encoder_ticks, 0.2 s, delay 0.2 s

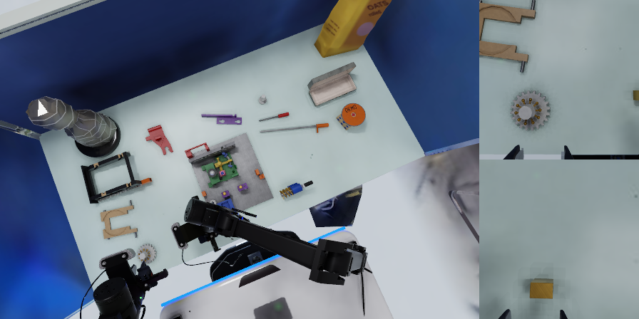R joints 52 120 91 -36 -19 -35, 265 117 51, -2 50 -87, 100 1 -1, 29. L joints -9 56 61 -65 -4 -9, 230 271 193, 46 -2 -89, -2 -100 1, 26. Camera 284 -35 968, 14 -6 -99, -37 -93 0
2639,3418,3079,1639,1831,1646,29,1942,2689,2738,1303,2003,1945,26

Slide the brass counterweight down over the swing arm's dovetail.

2648,3448,3077,1676,1843,1662,30,1942,2689,2738,1303,2003,1945,25
